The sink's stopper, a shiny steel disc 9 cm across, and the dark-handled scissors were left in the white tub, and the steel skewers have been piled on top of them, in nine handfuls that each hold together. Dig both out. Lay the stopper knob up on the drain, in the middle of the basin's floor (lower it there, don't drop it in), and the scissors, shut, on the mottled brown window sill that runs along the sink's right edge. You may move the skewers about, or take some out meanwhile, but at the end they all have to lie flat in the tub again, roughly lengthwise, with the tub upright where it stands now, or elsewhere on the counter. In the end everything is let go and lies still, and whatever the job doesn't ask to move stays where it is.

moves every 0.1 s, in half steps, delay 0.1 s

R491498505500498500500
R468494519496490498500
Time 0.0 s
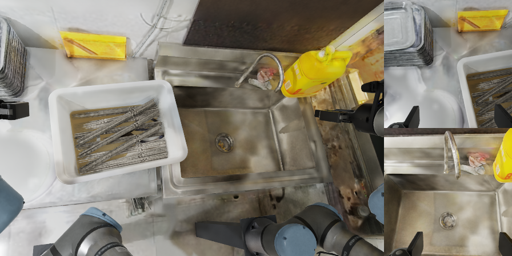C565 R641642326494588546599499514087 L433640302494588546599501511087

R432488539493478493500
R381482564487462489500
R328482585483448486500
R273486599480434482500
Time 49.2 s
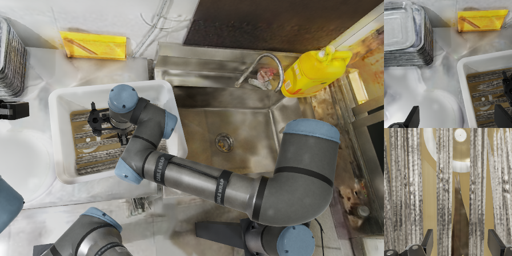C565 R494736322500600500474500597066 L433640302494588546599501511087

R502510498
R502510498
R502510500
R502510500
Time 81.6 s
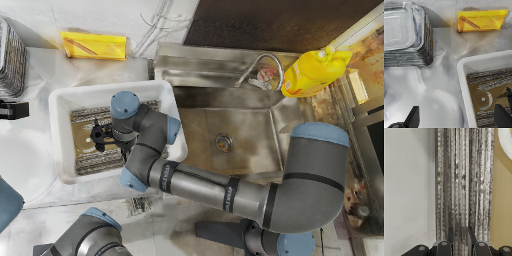C565 R500734302506598480474521594019 L433640302494588546599501511087

R500498500500500500509
R500498500500500500509
R500498500500500500509
R497476506
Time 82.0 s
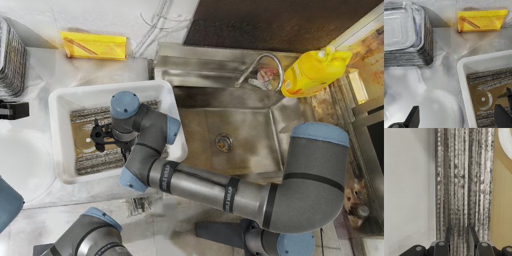C565 R500734302506598480474521594028 L433640302494588546599501511087

R493456509
R470438519508500503500
R445426526514500505500
R422422532521500506500
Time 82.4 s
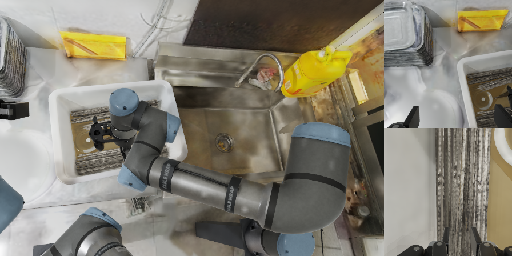C565 R497728304505598482474519595028 L433640302494588546599501511087

R404420534525500507500
R423440526521500506500
R446462518514500503500
R469480511508500503500
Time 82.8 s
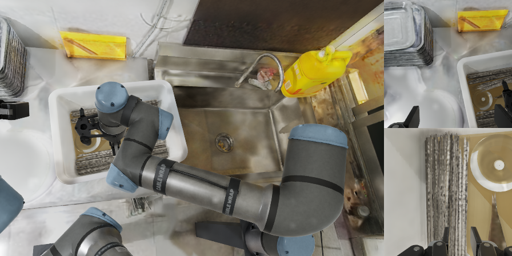C565 R488720307503599490474510596028 L433640302494588546599501511087

R483492504
R492498501
hold
hold
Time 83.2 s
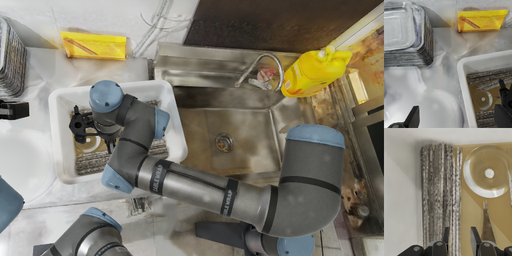C565 R486719308502600492474509596028 L433640302494588546599501511087

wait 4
R475516509504500500500
R421558528510500501500
R368598547516500504500
R356610549518500504500
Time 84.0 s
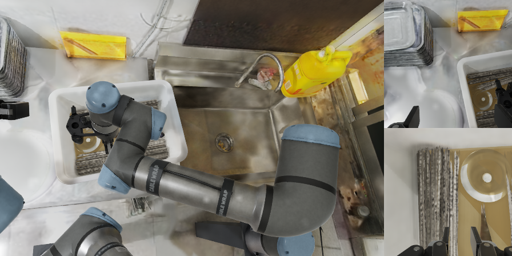C565 R480723310502600494474506596028 L433640302494588546599501511087

R385590538514500503500
R425562524510500503500
R458534514
R479518506
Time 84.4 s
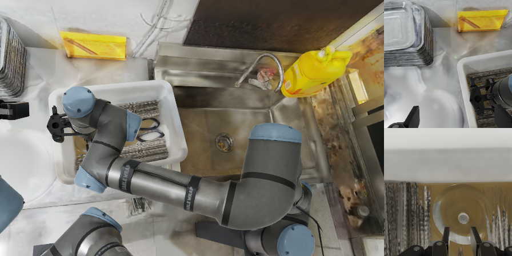C565 R467733314501600500474501596028 L433640302494588546599501511087

R490508503
R496502502
hold
hold
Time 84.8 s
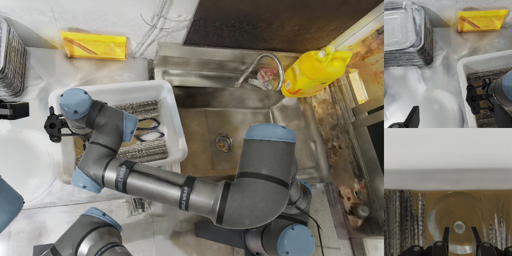C565 R466735314500600500474500596028 L433640302494588546599501511087

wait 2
R502502500
hold
R502506500
R500508500
R500508500
R500510500
R500510500
R500510498
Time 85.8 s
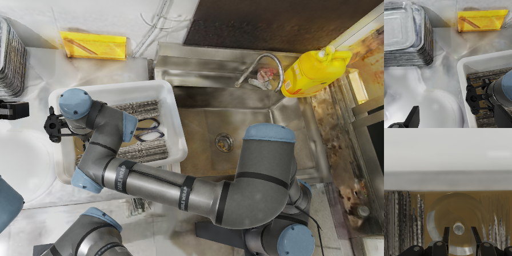C565 R466735314500600500474500596028 L433640302494588546599501511087

R502510498
R502512498
R502512498
R502512500
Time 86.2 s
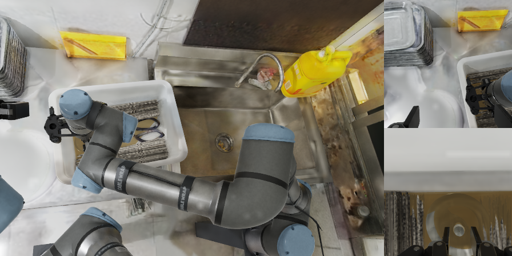C565 R466736314500600500474500596028 L433640302494588546599501511087

R500512500
R500512500
R500512500
R500510500
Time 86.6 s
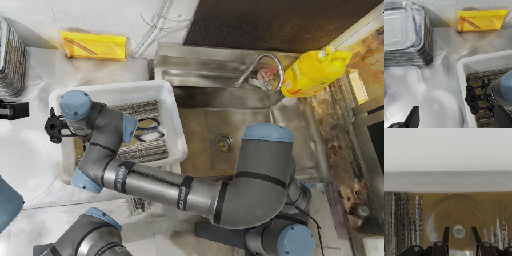C565 R466737314500600500474500596028 L433640302494588546599501511087

R502510498
R502510498
R502510498
R502512498
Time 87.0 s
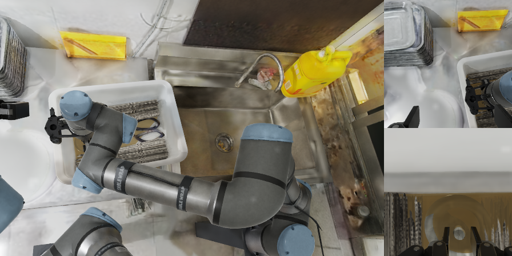C565 R466738314500600500474500596028 L433640302494588546599501511087

R502512500
R502512500
R502512500
R502510500
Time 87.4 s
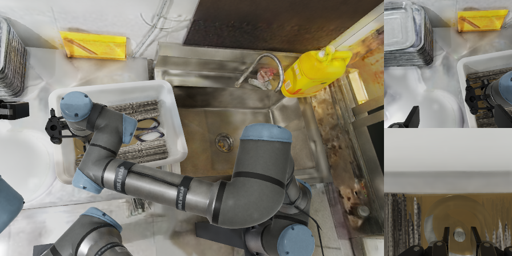C565 R466739314500600500474500596028 L433640302494588546599501511087

R502510500
R500500500
hold
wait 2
R500498500
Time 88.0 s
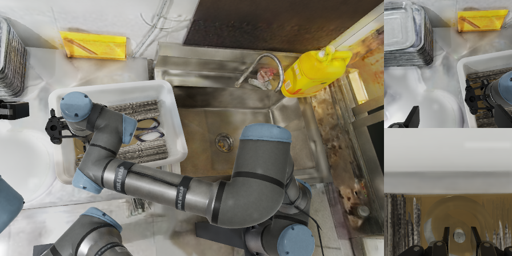C565 R466739314500600500474500596028 L433640302494588546599501511087

R502498500
hold
hold
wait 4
R500498500500500500471
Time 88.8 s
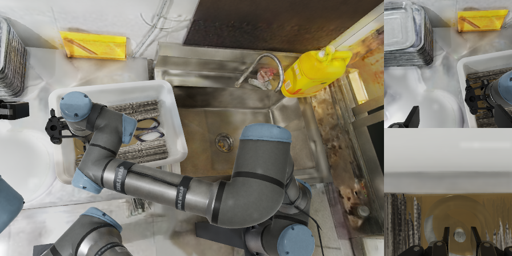C565 R466739314500600500474500596028 L433640302494588546599501511087

R500496500500500500471
R500496500500500500471
hold
R500498500500500500486
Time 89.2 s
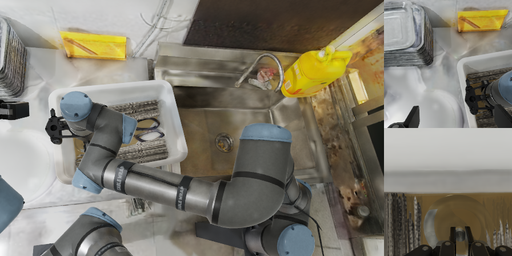C565 R466739314501600500474500596014 L433640302494588546599501511087

R500498500500500500486
R504480500500500500486
R508460503
R519426506
R533396509
R563382513
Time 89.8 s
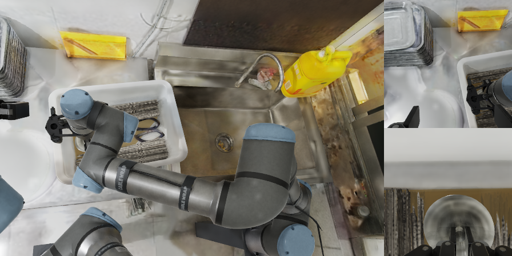C565 R467733315501600500474500596014 L433640302494588546599501511087

R589378515
R619384514
R637392516
R651396516
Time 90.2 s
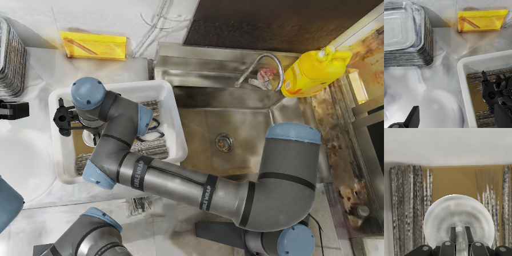C565 R478718317500600500474500596014 L433640302494588546599501511087

R619424512
R621426513
R625426513
R637418514
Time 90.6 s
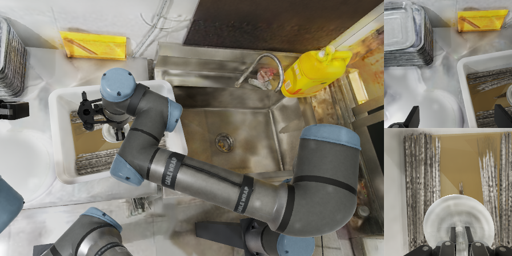C565 R496706319500600500474500596014 L433640302494588546599501511087

R649410516
R657406514
R622430511
R624428511
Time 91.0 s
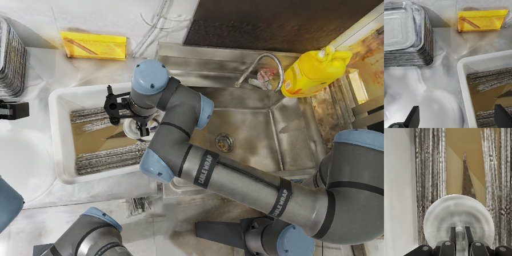C565 R511697320500600500474500596014 L433640302494588546599501511087

R626426511
R637418514
R649412516
R657408516
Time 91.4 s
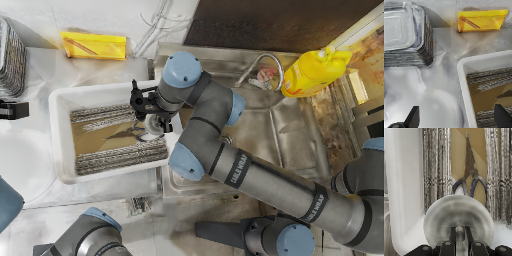C565 R529686322500600500474500596014 L433640302494588546599501511087

R622430511
R622428511
R626426511
R637418514
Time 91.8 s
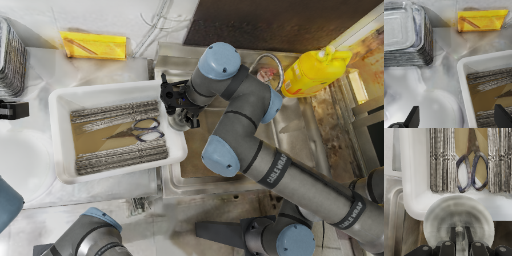C565 R542677323500600500474500596013 L433640302494588546599501511087

R611436512
R578456508
R546476503
R522490502
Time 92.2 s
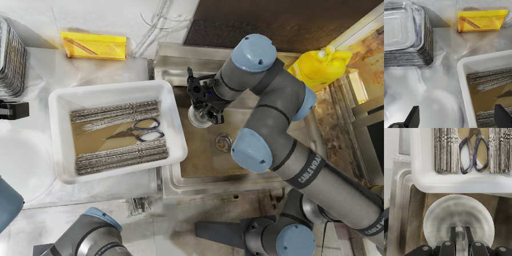C565 R555670325500600500474500596013 L433640302494588546599501511087

R510496501
R506500501
hold
hold
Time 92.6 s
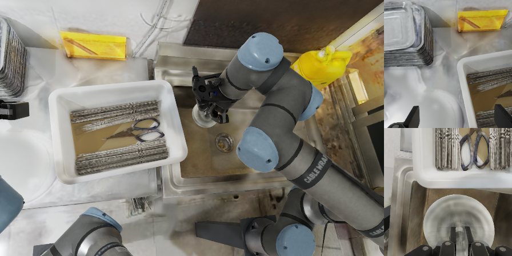C565 R556669325500600500474500596013 L433640302494588546599501511087

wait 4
R498508504
R496526518
R496558538
R500596562
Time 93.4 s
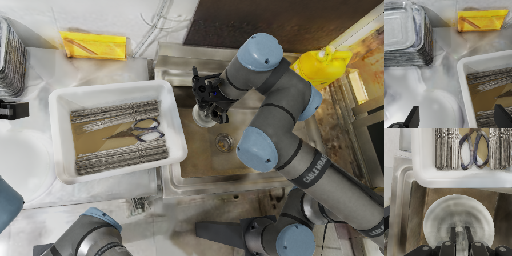C565 R556671326500600500474500596013 L433640302494588546599501511087

R507636587
R519676609
R538714623
R536674598
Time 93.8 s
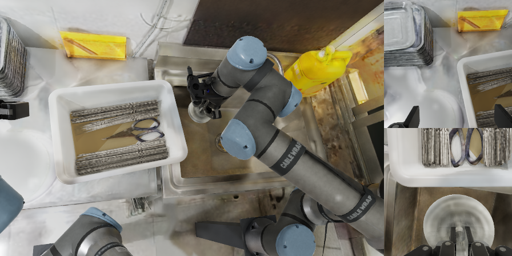C565 R557688337500600500474500596013 L433640302494588546599501511087

R556698600
R580720599
R570680578
R594708578
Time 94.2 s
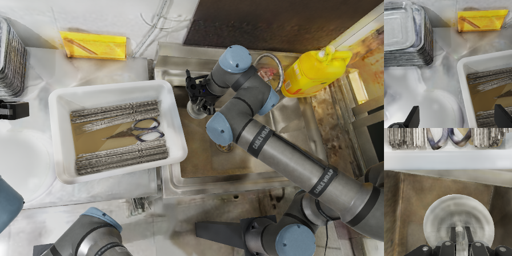C565 R564712349500600500474500596013 L433640302494588546599501511087

R621728571
R603686553
R630708546
R652720532
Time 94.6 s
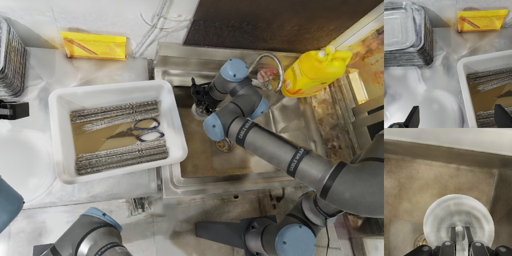C565 R576736357500600500474500596013 L433640302494588546599501511087

R627676519
R648690505
R662692489
R630652485
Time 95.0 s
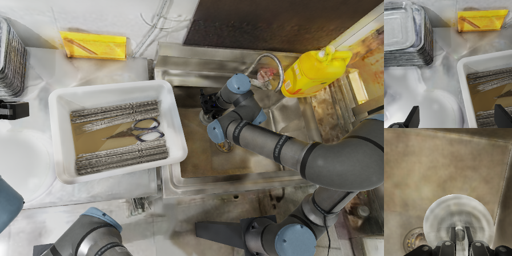C565 R593760360500600500474500596013 L433640302494588546599501511087

R644656471
R647650457
R655650444
R652640435
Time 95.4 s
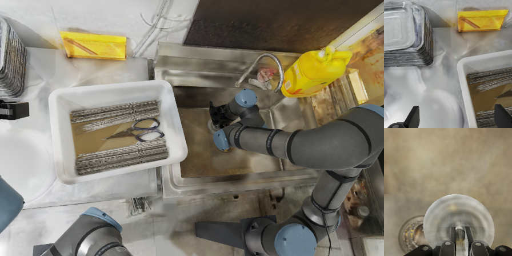C565 R611779356500600500474500596013 L433640302494588546599501511087

R638620432
R613596437
R584568450
R554544467
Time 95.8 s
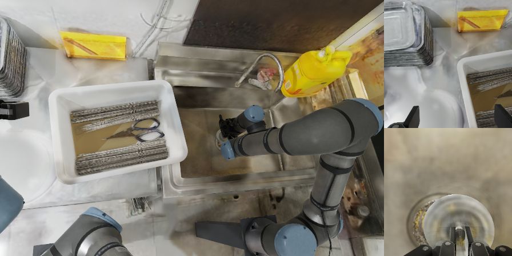C565 R627793348500600500474500596013 L433640302494588546599501511087

R530524481
R515514490
R507506495
R504504498
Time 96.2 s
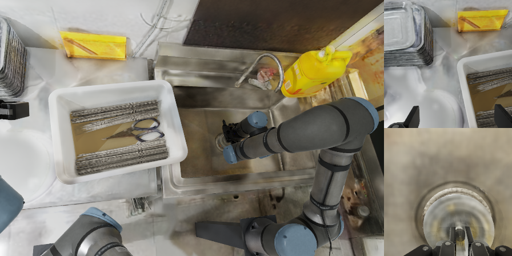C565 R630796346500600500474500596013 L433640302494588546599501511087

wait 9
R498502498
R498504498
R500506498
R500508498
R500508498
R500508498
